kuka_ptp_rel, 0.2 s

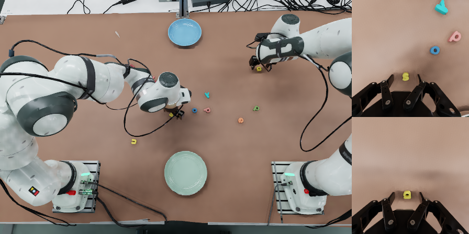R joints 16 31 -5 -116 5 148 5, 583 -416 14, 0 0 -100, 4 -100 0, 76. L joints -37 29 -16 -124 14 150 -31, 316 71 14, -1 0 -100, -56 -83 0, 76. Camera -50 22 1040, 32 3 -95, 0 -100 -3

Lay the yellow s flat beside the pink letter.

R: PTP_REL {A1 0.00, A2 -0.03, A3 -0.02, A4 -0.08, A5 0.01, A6 0.04, A7 -0.03}
R: GRIP(76.0)
L: GRIP(76.0)
